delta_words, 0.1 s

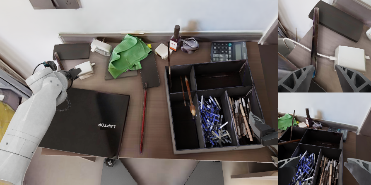R 300 607 174, -21 59 78, 97 1 25, 79. L -335 786 387, -12 83 54, 87 -17 46, 35. Camera 843, -7 93 37, 100 7 0

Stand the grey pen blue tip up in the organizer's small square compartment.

L left 12 down 8 away 4 tipleft 2 close 1
